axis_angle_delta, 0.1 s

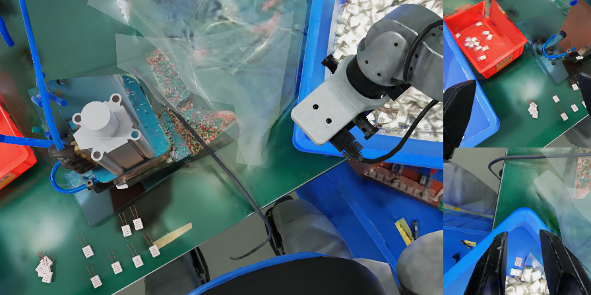R 194 -147 119, -17 40 -90, 93 36 -2, 25. L 161 285 205, 75 -30 -59, -34 -94 4, 82. Camera 103 12 747, 17 -6 -98, -34 -94 0

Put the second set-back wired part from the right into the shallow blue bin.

right position: -1.4 3.5 -0.8; rotation: -0.42 -0.11 0.90 7.1; gripper: 2.6
left position: 0.0 0.0 0.0
